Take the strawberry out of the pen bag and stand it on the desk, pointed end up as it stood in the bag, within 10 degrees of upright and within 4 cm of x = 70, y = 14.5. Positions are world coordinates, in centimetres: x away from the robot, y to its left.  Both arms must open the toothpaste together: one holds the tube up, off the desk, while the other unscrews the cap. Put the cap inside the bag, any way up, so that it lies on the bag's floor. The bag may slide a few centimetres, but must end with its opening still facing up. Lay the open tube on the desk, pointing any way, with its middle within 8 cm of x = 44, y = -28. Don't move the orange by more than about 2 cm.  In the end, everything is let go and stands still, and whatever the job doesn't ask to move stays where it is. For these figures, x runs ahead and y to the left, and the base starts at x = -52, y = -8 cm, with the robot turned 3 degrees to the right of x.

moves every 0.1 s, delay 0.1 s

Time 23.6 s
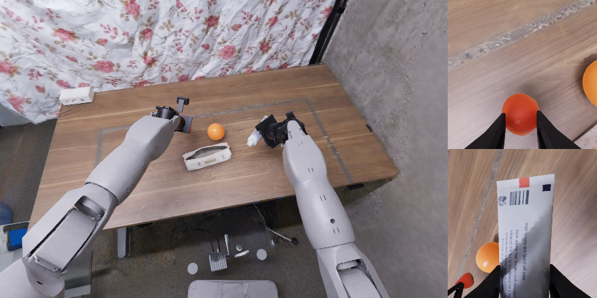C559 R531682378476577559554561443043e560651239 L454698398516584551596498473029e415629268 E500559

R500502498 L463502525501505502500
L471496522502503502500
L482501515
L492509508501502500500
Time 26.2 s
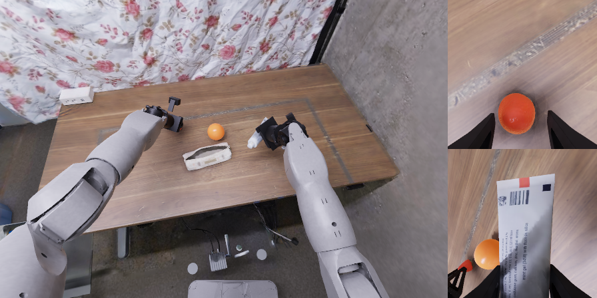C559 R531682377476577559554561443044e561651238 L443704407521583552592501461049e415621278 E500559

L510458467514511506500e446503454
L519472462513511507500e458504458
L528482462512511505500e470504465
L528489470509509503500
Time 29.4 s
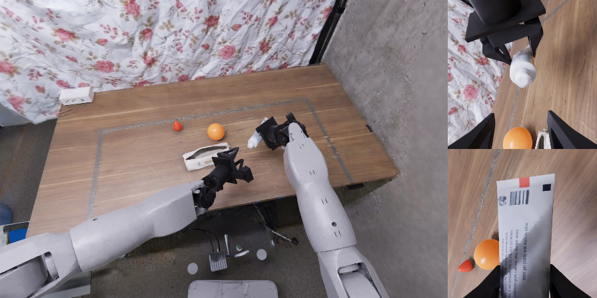C559 R531682377476577559554561443044e561651238 L509675349558523579532582453049e393629247 E500559

L507500505502502501500
L507499506502502501500
L506497505503502501500
L504498503
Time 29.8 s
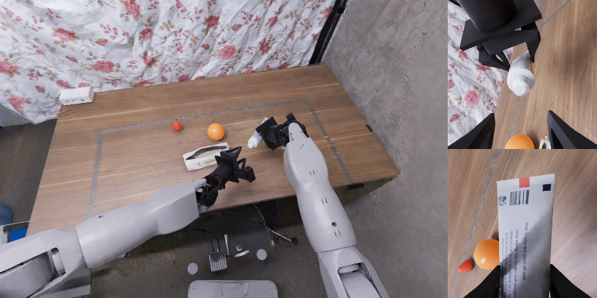C559 R531682377476577559554561443044e561651238 L512675350560521578530584455049e395629248 E500559

L501499501
hold
L500498501
L500498501
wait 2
L507500508
L512502513
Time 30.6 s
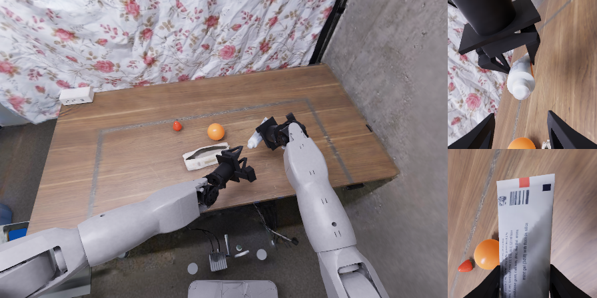C559 R531682377476577559554561443044e561651238 L513676351560520577529585456049e396629249 E500559

L513500513
L512498510
L509500509
L507502509
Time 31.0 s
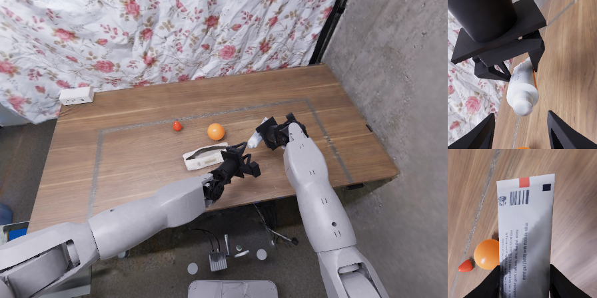C559 R531682377476577559554561443044e561651238 L517676355560519578529585456049e400631252 E500559

L506500508
L506499506
L505500506
L505501506
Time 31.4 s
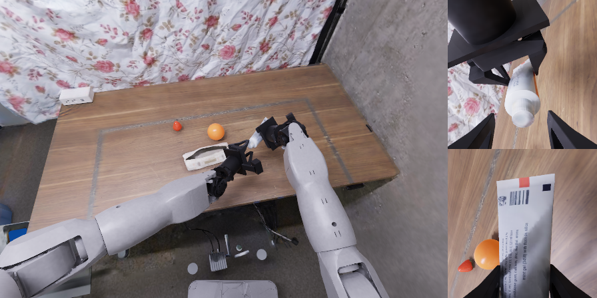C559 R531682377476577559554561443044e561651238 L519677358560520578529585456049e403632254 E500559

L506501506
L504499505
L502498502500500499460
L501499501500500499460
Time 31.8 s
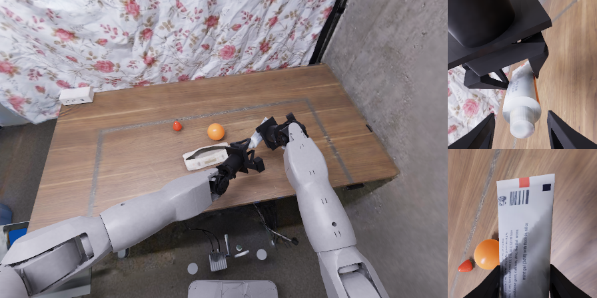C559 R531682377476577559554561443044e561651238 L521677360560519578529585456042e405632255 E500559

L500500500499500500465
L500500500499499500479
L499500500500499500479
L499500500500500500479
